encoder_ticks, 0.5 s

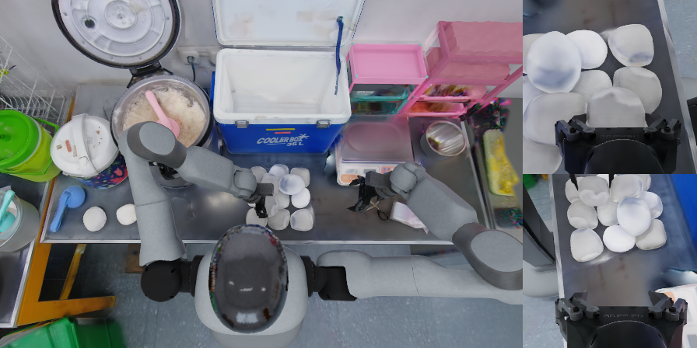R joints -71 -37 4 118 53 -1 -46, 294 -357 184, 7 33 -94, 98 -18 1, 93. L joints 138 77 -71 -116 -93 24 0, 288 -57 59, -3 -34 -94, -100 8 0, 89. Camera -12 -14 1308, 33 -1 -94, 1 -100 1
1243,1625,2099,3389,2646,2034,1524,93,3613,2921,1235,729,992,2323,2047,89

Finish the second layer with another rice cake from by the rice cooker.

1243,1625,2099,3389,2646,2034,1524,92,3473,2721,1337,578,1045,2323,2083,88
